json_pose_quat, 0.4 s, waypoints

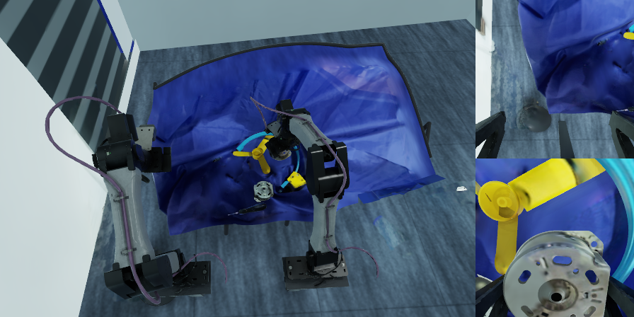R 437 -157 82, 13 7 -99, 50 -87 0, 74. L 276 271 310, 47 -1 -88, -1 -100 0, 90. Camera -129 33 992, 51 -2 -86, -5 -100 -1
{"right": {"position": [0.437, -0.157, 0.082], "rotation": [0.019, -0.964, -0.257, -0.070], "gripper": 0.074}, "left": {"position": [0.276, 0.271, 0.310], "rotation": [0.002, 0.970, -0.004, 0.242], "gripper": 0.090}}

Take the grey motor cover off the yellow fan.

{"right": {"position": [0.433, -0.170, 0.053], "rotation": [0.027, -0.959, -0.268, -0.084], "gripper": 0.068}}
